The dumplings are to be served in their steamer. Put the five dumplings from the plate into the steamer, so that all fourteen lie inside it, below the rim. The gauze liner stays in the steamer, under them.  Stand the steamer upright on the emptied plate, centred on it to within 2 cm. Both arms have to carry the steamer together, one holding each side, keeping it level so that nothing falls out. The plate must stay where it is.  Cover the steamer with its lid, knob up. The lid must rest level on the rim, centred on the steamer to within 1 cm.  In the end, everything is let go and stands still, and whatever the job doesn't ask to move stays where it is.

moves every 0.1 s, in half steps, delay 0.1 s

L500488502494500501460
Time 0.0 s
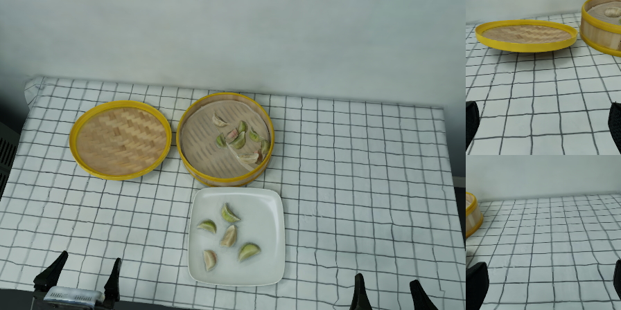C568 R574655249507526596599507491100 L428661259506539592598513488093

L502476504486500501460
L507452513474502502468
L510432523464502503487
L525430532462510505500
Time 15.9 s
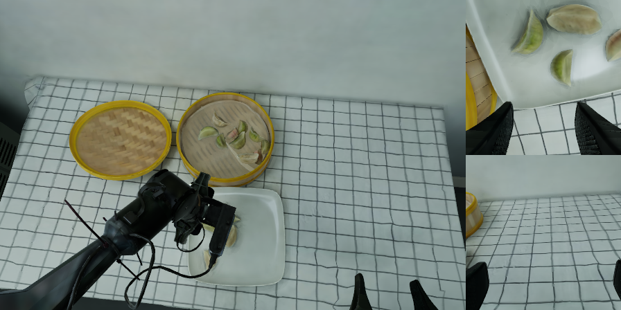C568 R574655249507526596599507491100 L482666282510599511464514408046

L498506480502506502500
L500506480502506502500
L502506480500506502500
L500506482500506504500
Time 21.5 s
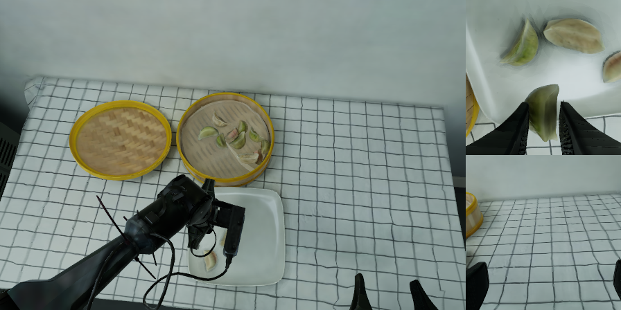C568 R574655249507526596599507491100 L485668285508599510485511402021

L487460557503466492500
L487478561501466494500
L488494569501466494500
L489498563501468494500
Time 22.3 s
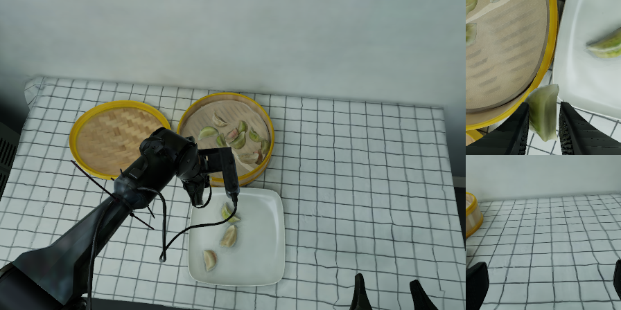C568 R573655249507526596599507491100 L481664307510598516521514403021

L486496575503466492500
L488496567501468494500
L488498571503466492500
L486502575505464490500
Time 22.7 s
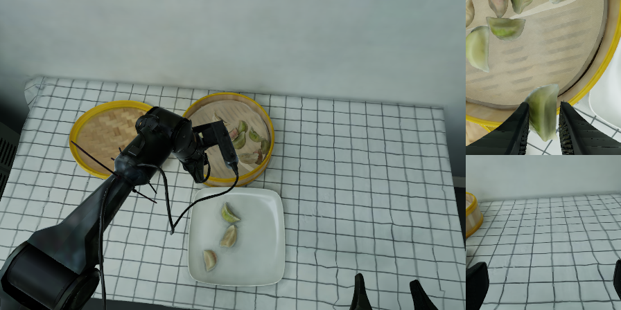C568 R573655249507526596599507491100 L479664317510598519536514408021

L487504563505470492500
L489524557501468494500
L495540553499470494500
L496538543500476496500
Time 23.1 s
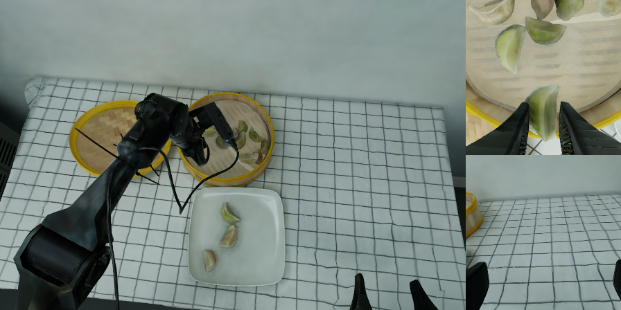C568 R573655249507526596599507491100 L478668326510597520551513415021

L495542531498484500500
L498538524498490500500
L498534520498494500500
L497530516
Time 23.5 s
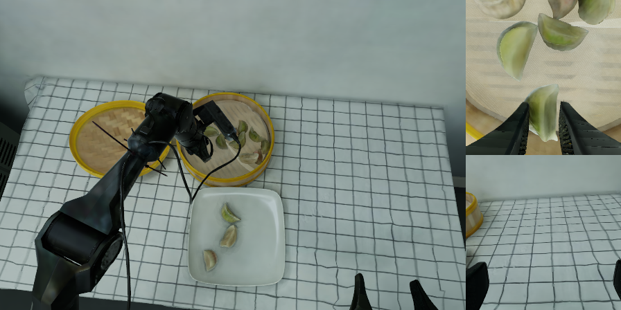C568 R573655249507526596599507491100 L477676329508598517556510418021

L497524514500496502500
L499514514
L499510512
L499510510502498500500
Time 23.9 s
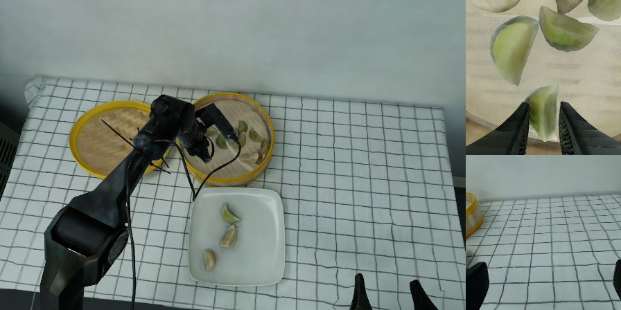C568 R573655249507526596599507491100 L477680329507599515557508418021

L499512512
L499516512500498502500
L499514512
L499506510502498500514
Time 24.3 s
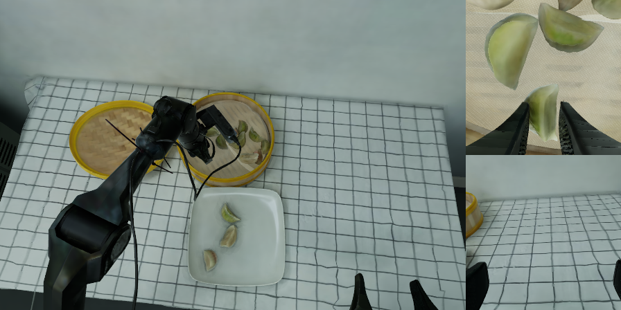C568 R573655249507526596599507491100 L477683329506599514557508418023

L497500508502498500510
L497498508502498500505
L499496508
L497498506
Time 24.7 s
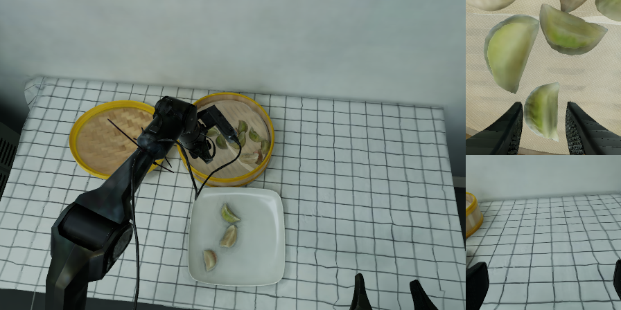C568 R573655249507526596599507491100 L477683330506599514557508418031

L497498506
L496498504
L498498504
hold
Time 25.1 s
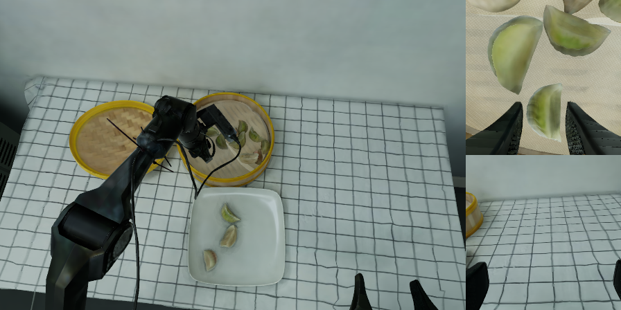C568 R573655249507526596599507491100 L477683330507599514558508419031

hold
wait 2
L500480498502500500500
L500460496504500500500
L505424484510498495522
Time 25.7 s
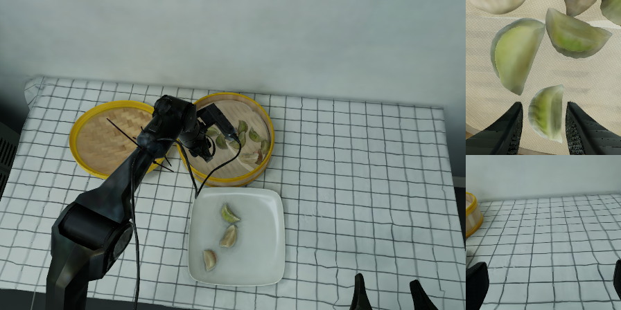C568 R573655249507526596599507491100 L477680330507599515558508419036

L510392473513494491522
L520406448507490491512
L524438428499486492500
L527468417492486495500
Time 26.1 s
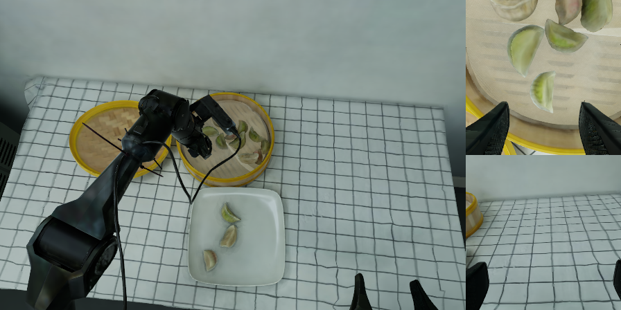C568 R573655249507526596599507491100 L479666323510598519564509424052

L529488413488486499500
L529496413488486499500
L530500407486484501500
L520500434490490501500
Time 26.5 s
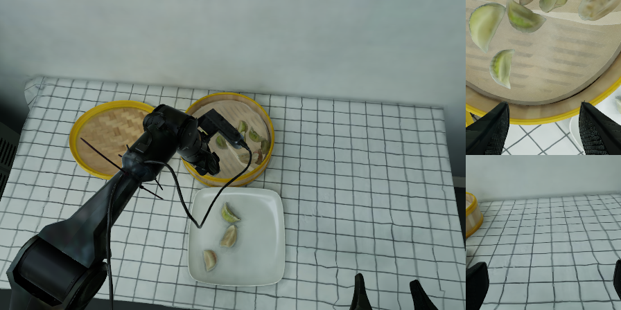C568 R573655249507526596599507491100 L483666310508599513570504429052

L520500434494490499500
L522500426496488496500
L525500416496484496500
L523498442500490496500
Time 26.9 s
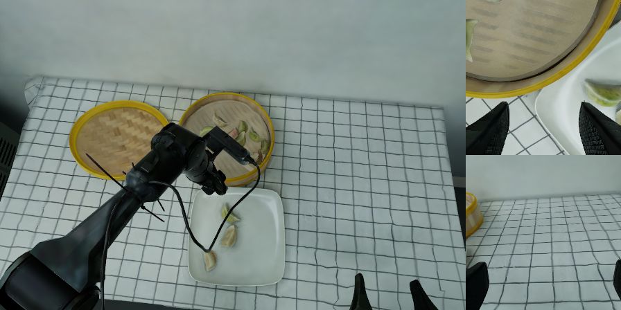C568 R573655249507526596599507491100 L486666298508599510575501434052

L525500442499490494500
L526500433499488494500
L527502419499484494500
L523500440500490496500
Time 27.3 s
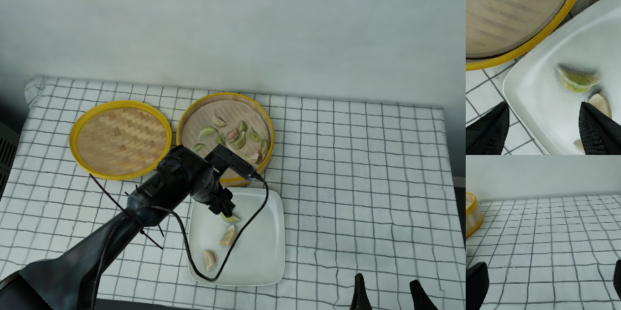C568 R573655249507526596599507491100 L489666289508599509579499439052

L521500444499490494500
L519500446502490496500
L519500444502490496500
L520500448500492496500
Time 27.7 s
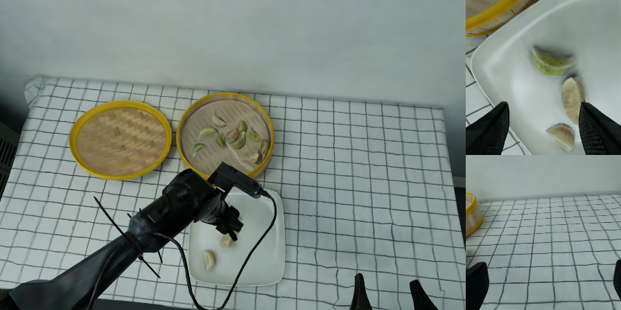C568 R573655249507526596599507491100 L492667280509599508583497444052

L514500459500494496500
L510500473502496496500
L510498477502496496500
L508498479
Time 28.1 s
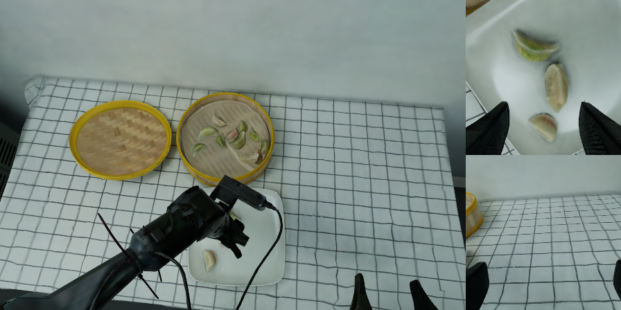C568 R573655249507526596599507491100 L494667274510599508585496448052

L508498479502498498500
L508500479502498498500
L508500479
L506500479502498498500
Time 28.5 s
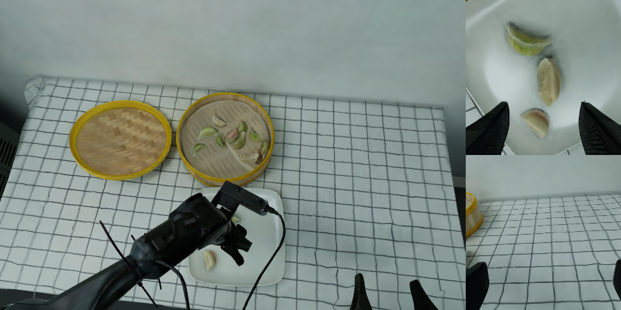C568 R573655249507526596599507491100 L495667271510599508586496450052

L505498484
L503498490
L503498494
L502500496
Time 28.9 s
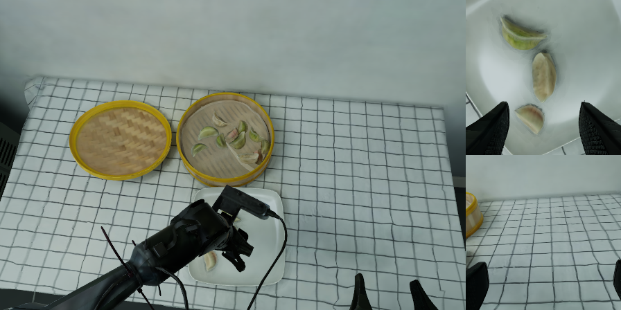C568 R573655249507526596599507491100 L495667270510599508587495451052

hold
hold
hold
hold
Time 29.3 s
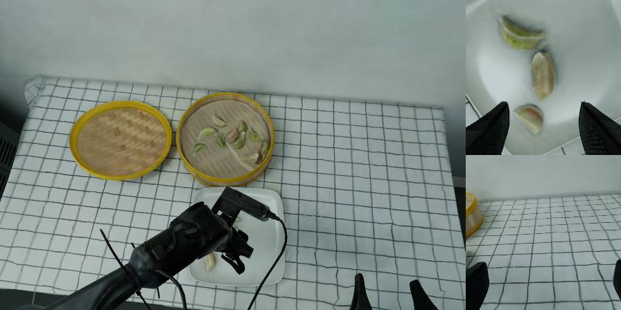C568 R573655249507526596599507491100 L496667270511599509586495450052

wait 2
L504516502496498502500
L506532503494498505500
L511558507491496509500
L513574509491496511500
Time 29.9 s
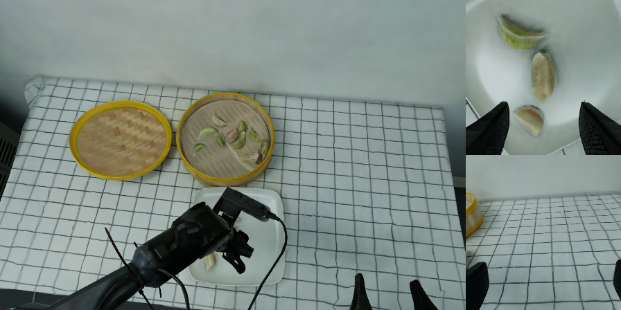C568 R573655249507526596599507491100 L496672270507600506587497451052

L515570509491496511500
L515560507495496506500
L511548507
L508540505
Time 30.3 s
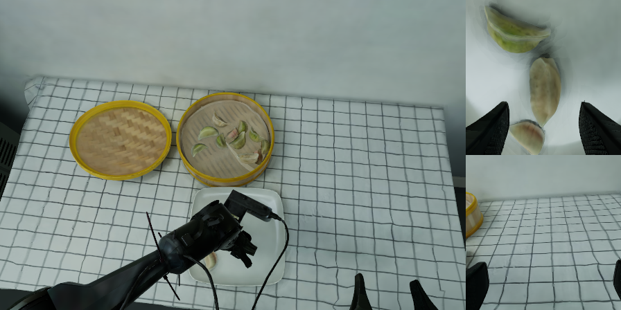C568 R573655249507526596599507491100 L497681271504600504588499452052

L504536504
L502534500
L500528500
L500526498
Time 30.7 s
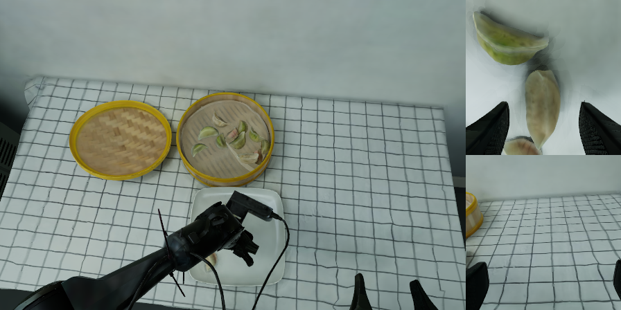C568 R573655249507526596599507491100 L498685271504600504588498452052

L498526498
L498528498
L498528498
L498522498
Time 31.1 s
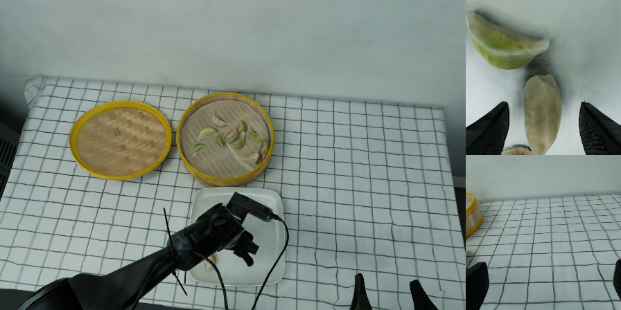C568 R573655249507526596599507491100 L498687271504600504588499452052

L498516496
L498512496496500502495
L498510496496500502495
L498510496496498502490
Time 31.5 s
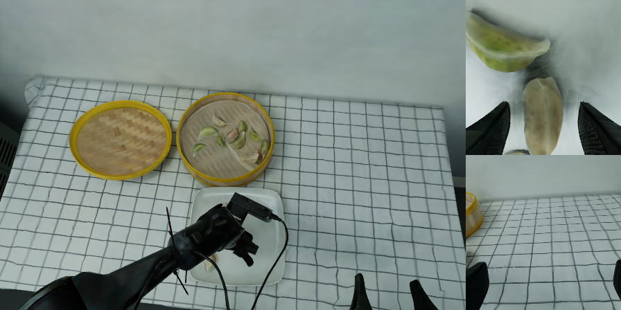C568 R573655249507526596599507491100 L498688271504600504588499452049

L498510496496500502490
L498508498496500502490
L498504498498500502490
L500500500498498502490
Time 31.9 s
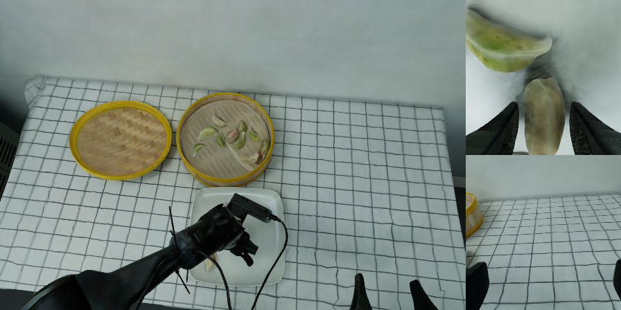C568 R573655249507526596599507491100 L498690271503600503588499452034

L500498500498498500490
L502498502500500500490
L502498502500500500490
L502498500500500500495
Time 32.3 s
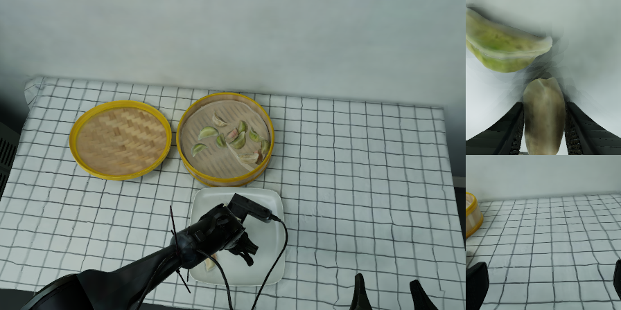C568 R573655249507526596599507491100 L498690271503600503588499452029

L500498500500500500495
L500498500500500500495
L500498500500500500505
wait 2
L500478500502500498500
L500456500504498496500
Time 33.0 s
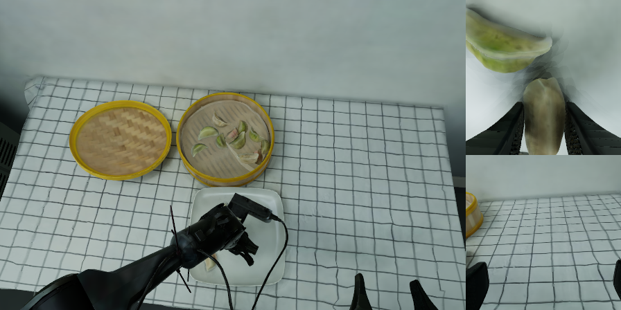C568 R573655249507526596599507491100 L498689271502600503588499452029

L499412506505488492500
L499376510507478489500
L491374539507466489500
L482388568507458491500
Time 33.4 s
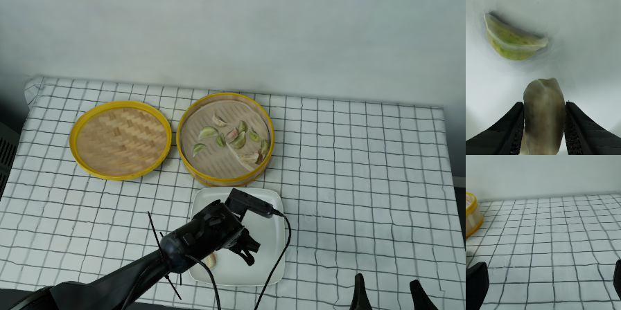C568 R573655249507526596599507491100 L498673273507600506592496460029

L473428585505458494500
L472460589503464494500
L474482589504468496500
L479496564502478498500
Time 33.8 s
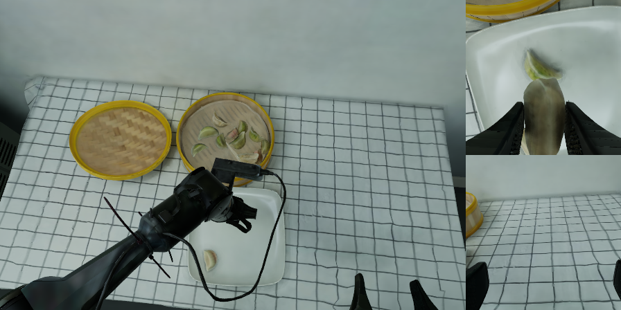C568 R573655249507526596599507491100 L494664288509599510598493482028

L481498564502478498500
L480498572502476496500
L479498584504472496500
L482498568502476496500
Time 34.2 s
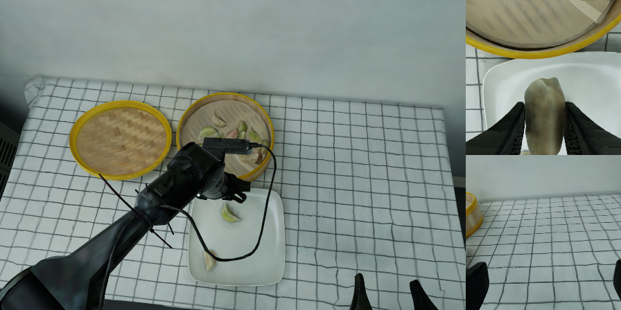C568 R573655249507526596599507491100 L492664299509599513599491492028

L484500566502476496500
L482500572502474496500
L479500582501472494500
L481500564502478496500
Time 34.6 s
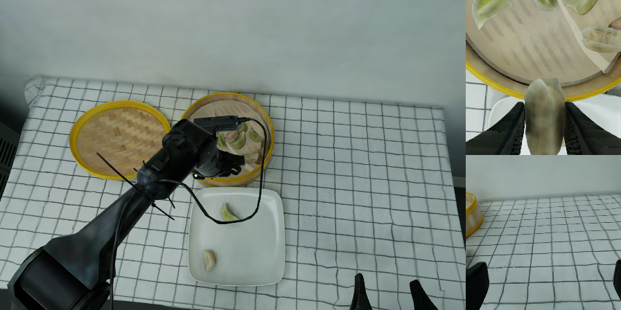C568 R573655249507526596599507491100 L489664312510598515599489507028

L483516560502476496500
L487532559500474496500
L487538561500474496500
L490548545500480498500
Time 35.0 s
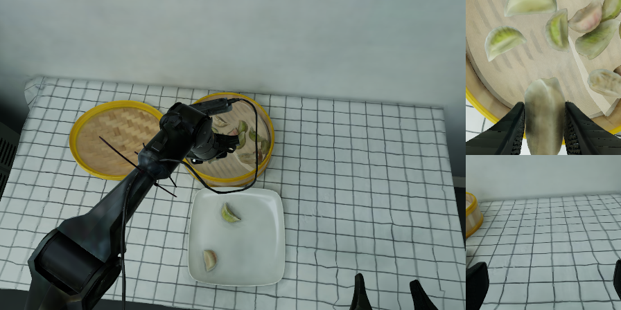C568 R573655249507526596599507491100 L487669321509598516597488520028

L492548527498488500500
L500546518498492500500
L499538514
L499530514
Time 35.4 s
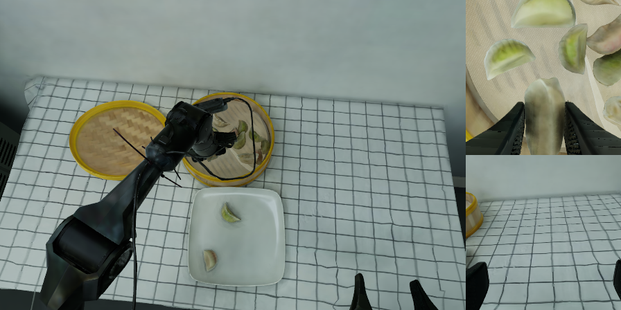C568 R573655249507526596599507491100 L486676322507599513597490523028

L499518514
L499518508500496500500
L498522504
L498522504
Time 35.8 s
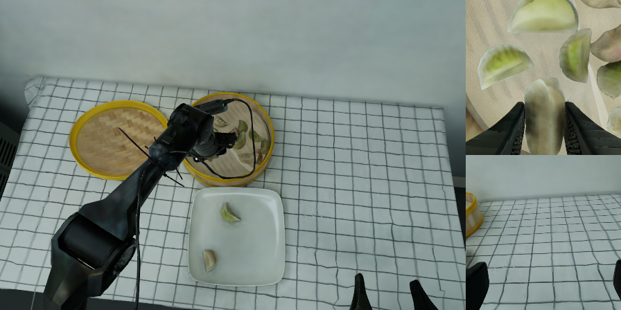C568 R573655249507526596599507491100 L486680323507599513597490524028

L499518506498498500500
L499518506
L499516506
L501508506500498500514
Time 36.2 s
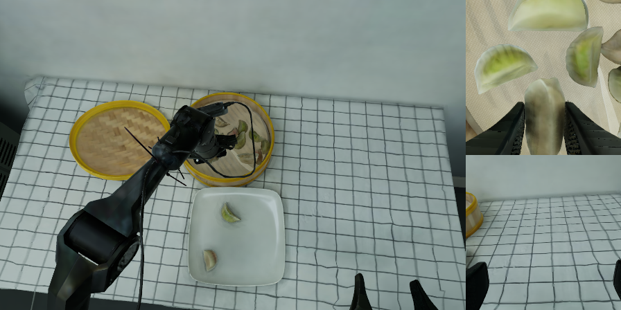C568 R573655249507526596599507491100 L486682323506599512597491525028

L501504506502498500511
L501502506502498500506
L500500504
L500500504
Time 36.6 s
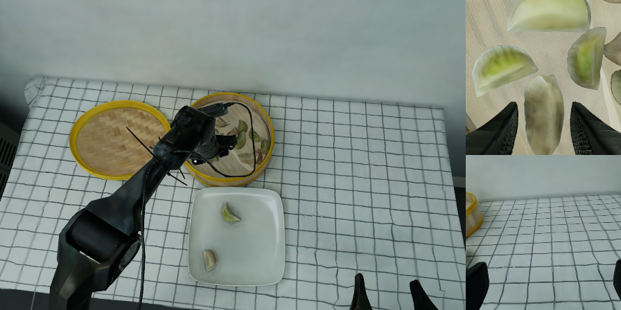C568 R573655249507526596599507491100 L486683323506599511596491525039

L500500504
hold
hold
hold
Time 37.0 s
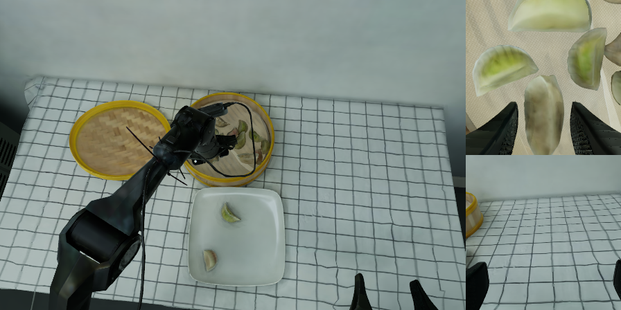C568 R573655249507526596599507491100 L486683323506599511596491526039

hold
hold
hold
hold
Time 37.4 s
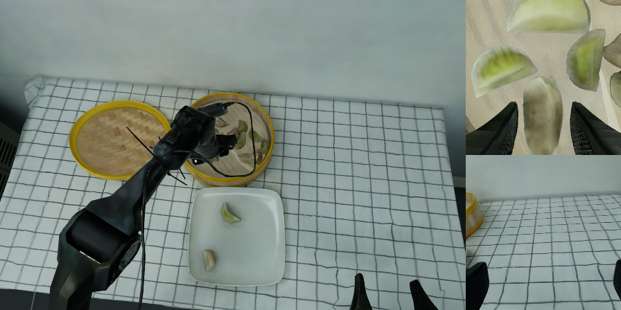C568 R573655249507526596599507491100 L487682324507599512596490526039

hold
L500480500
L500458498
L500426482502496496510
L501400464505490494510
L505410439501482492506
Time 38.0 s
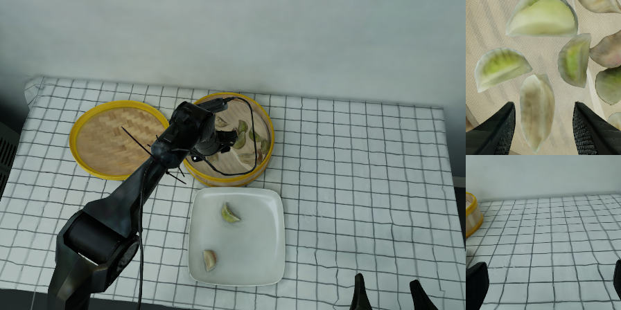C568 R573655249507526596599507491100 L487674323508599515595488528047

L511438419495478494500
L512470411490478497500
L514492406488478499500
L512500407488476499500
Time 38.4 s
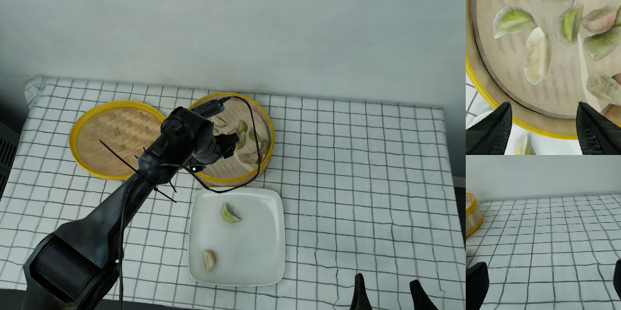C568 R573655249507526596599507491100 L490666309509599513590486541048

L514502406490474499500
L510502435494482499500
L509500439496484498500
L507502441498484498500
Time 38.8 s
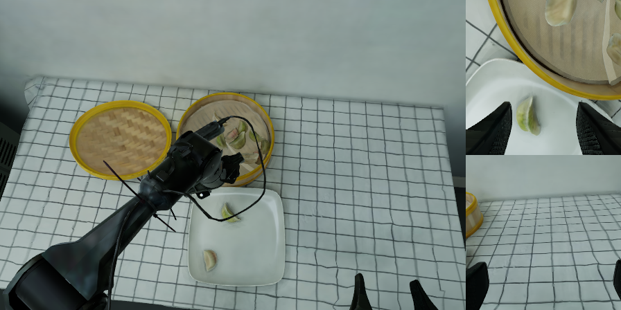C568 R573655249507526596599507491100 L492666298509599510585487552048

L505502439498482496500
L507502445498486496500
L504500455498488498500
L501500468498492500500
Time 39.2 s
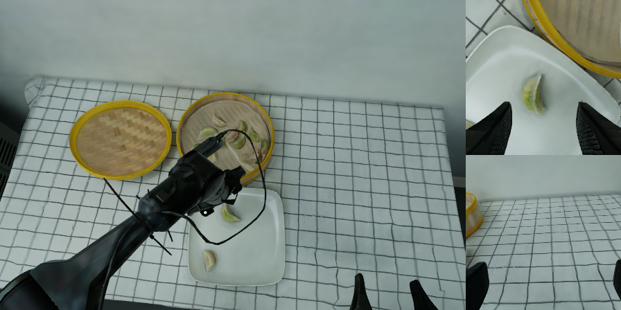C568 R573655249507526596599507491100 L494666290510599510580486559048

L500500472498494500500
L498500474500496500500
L498500476500496500500
L498500476
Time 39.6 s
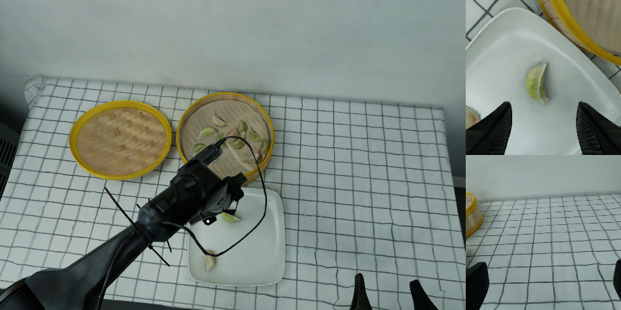C568 R573655249507526596599507491100 L494666287510599510578486561048

L498500476500496500500
L498500476500496500500
L498500480
L495500486
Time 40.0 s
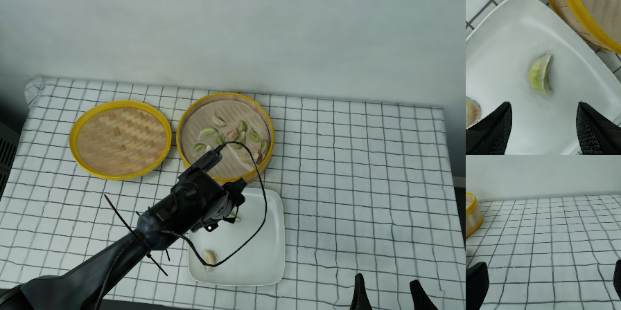C568 R573655249507526596599507491100 L495666284511599510576485563048

L493500491
L493500493
L494500495
L494500495
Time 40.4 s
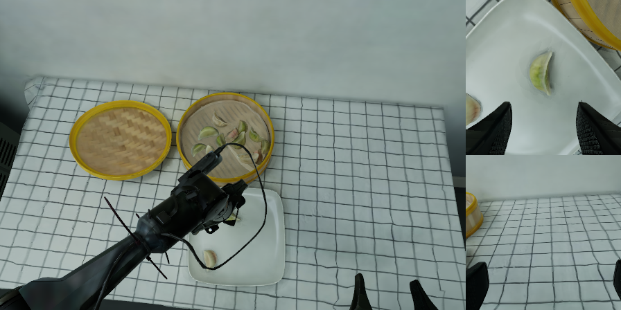C568 R573655249507526596599507491100 L495667284511599510576485563048

L495500494
L496500496
hold
hold
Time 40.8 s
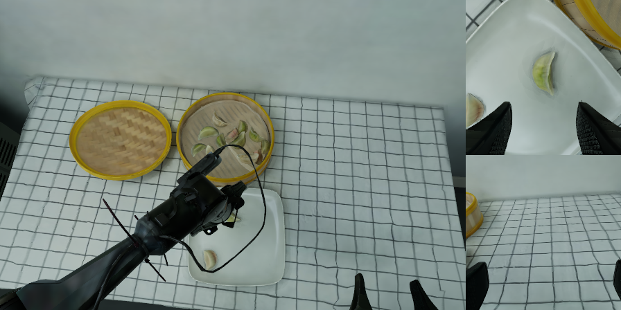C568 R573655249507526596599507491100 L494666283510599510576486563048

hold
L502516504496494502500
L506532505492490505500
L511558511489484509500
L513572513487482511500
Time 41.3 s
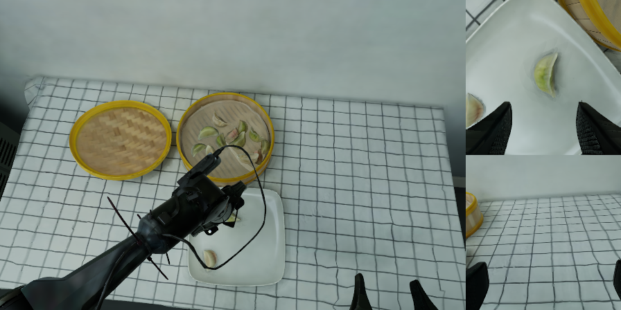C568 R573655249507526596599507491100 L495670284508599508574489567048

L513568513489482509500
L511560509492488505500
L509550507496492502500
L509542507
